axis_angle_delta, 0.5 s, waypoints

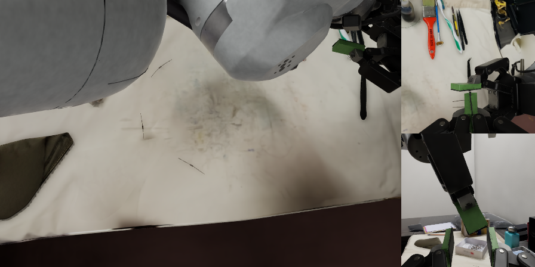R 413 -226 234, 16 95 28, 99 -17 1, 44. L 418 -231 259, 37 -40 -84, -15 -92 37, 0. Camera -10 -3 841, 39 -2 -92, 0 -100 2

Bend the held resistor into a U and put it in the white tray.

right position: -0.1 -1.1 0.4; rotation: -0.58 0.56 0.59 0.4; gripper: 4.4
left position: 0.9 7.4 -1.8; rotation: 0.36 0.61 0.71 5.9; gripper: 0.0
